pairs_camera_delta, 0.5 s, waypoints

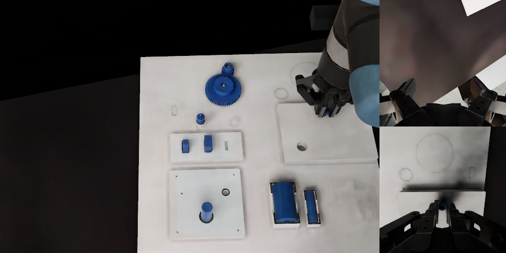R 223 -32 862, 0 47 88, 100 -3 2, 11. L -244 171 454, 2 47 88, 92 34 -20, 85. Camera 789, 0 -47 -88

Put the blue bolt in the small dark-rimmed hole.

R: position x=+0 y=-10 z=-14 rotation rx=+0.2 ry=+0.0 rz=+0.0 grip=-11 | L: position x=+0 y=+0 z=+0
